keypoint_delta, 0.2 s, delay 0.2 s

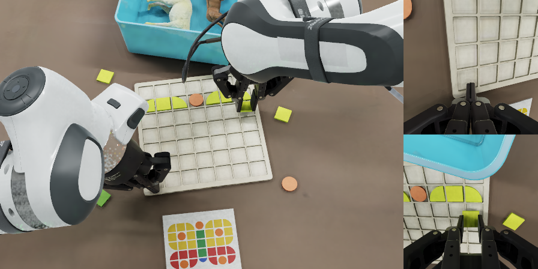R 77 827 485, -8 99 -14, 99 10 10, 23. L -78 841 339, 36 93 4, 93 -37 9, 0. Camera 860, 0 89 46, 100 0 0

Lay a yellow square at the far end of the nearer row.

R502513499523502502477497497 L501509495505498498497502497
